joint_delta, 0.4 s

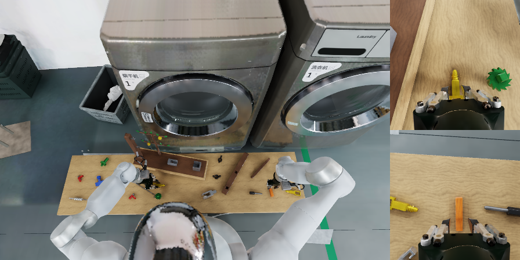R joints 36 42 -136 77 -53 26 1, 362 -469 138, -7 -1 -100, -6 100 0, 34. L joints 37 -45 18 -79 9 12 60, 405 196 122, 1 -40 -92, -100 2 -2, 24. Camera 41 -41 1491, 47 1 -88, -3 -100 -2

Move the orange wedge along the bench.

R476508508484503492505501 L500500500500500500500501
